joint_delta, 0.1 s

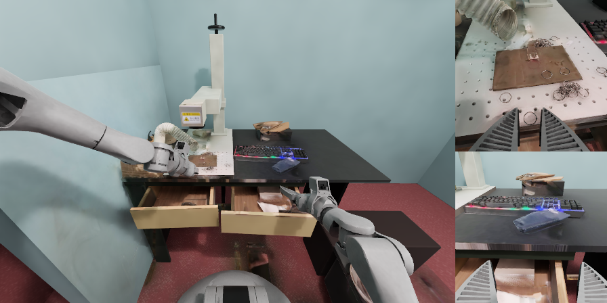R joints -92 -2 6 -137 2 -49 5, 423 -270 9, 91 0 -41, 0 -100 0, 119. L joints -46 44 151 -110 -125 -9 30, 534 197 18, 71 -11 -70, -15 -99 0, 31. Base. Camera -121 26 510, 87 0 -50, 0 -100 0

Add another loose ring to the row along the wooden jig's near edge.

L500500500500500499499499
